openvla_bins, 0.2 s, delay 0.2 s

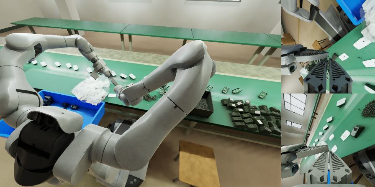R -182 -25 855, -39 -12 91, 47 83 31, 3. L -177 -50 867, 58 73 36, -41 -11 90, 8. Camera 751, 1 -70 -71

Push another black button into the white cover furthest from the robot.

128 128 128 128 128 128 1 127 127 128 128 129 128 0
